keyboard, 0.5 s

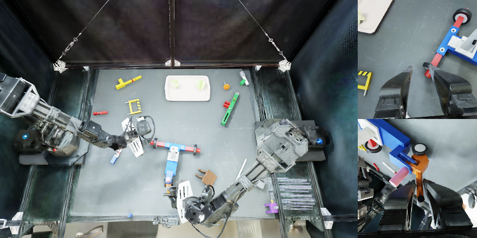R -25 897 106, -51 72 47, 6 58 -81, 11. L -108 887 330, 60 70 39, 43 12 -89, 30. Camera 974, 1 91 42, 100 -2 0

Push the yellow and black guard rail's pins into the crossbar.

R> x11 L> a21 f6 w43 k8 e3 j18 x1
